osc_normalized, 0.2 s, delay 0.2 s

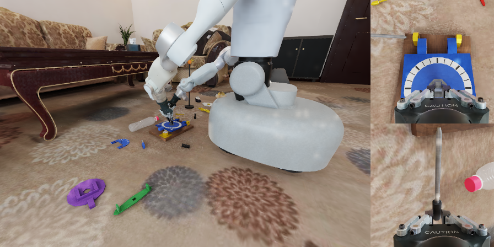R 633 -75 42, 55 32 -77, 18 85 49, 16. L 438 86 66, -5 -40 -91, -99 12 0, 14. Camera -126 840 474, 47 -78 -41, -86 -52 0

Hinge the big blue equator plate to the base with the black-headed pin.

[0.000, 0.000, 0.000, 0.000, 0.000, 0.000, 1.00, 0.012, -0.033, -0.007, -0.022, 0.000, -0.045, 1.00]
